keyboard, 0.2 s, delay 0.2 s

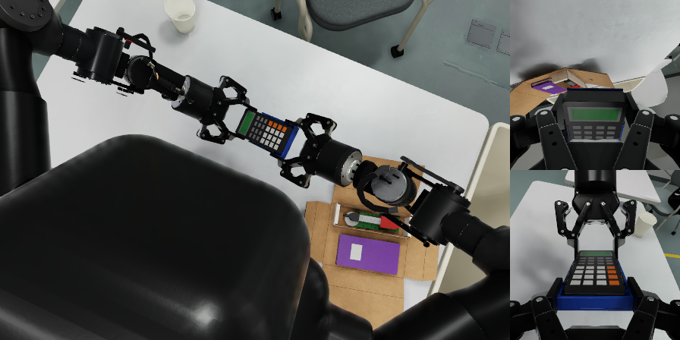R 55 817 201, -71 54 46, 41 -21 89, 72. L -18 873 251, 77 61 -20, 41 -22 89, 65. Camera 1047, 0 99 16, 100 0 0

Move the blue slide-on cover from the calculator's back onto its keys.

R> d9 r8 s6 x11 L> a6 f4 w4 x15
